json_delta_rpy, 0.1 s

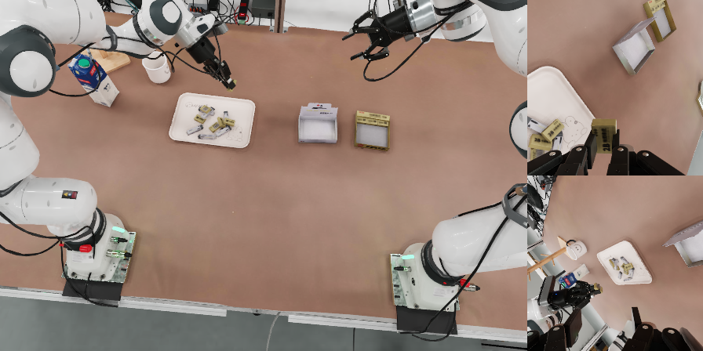R 555 -212 354, -7 79 -61, -52 -55 -65, 59. L 496 152 212, -29 -60 -74, -48 -58 66, 20. Camera -210 -8 1085, 41 2 -91, 9 -100 2

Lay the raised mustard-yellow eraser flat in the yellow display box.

{"right": {"position": {"x": 0.7, "y": 9.7, "z": -2.9}, "rotation": {"roll": 1.5, "pitch": 0.5, "yaw": -0.6}, "grip": 0.68}, "left": {"position": {"x": 3.5, "y": -5.2, "z": 3.6}, "rotation": {"roll": -2.2, "pitch": -0.5, "yaw": -0.6}, "grip": 0.00}}
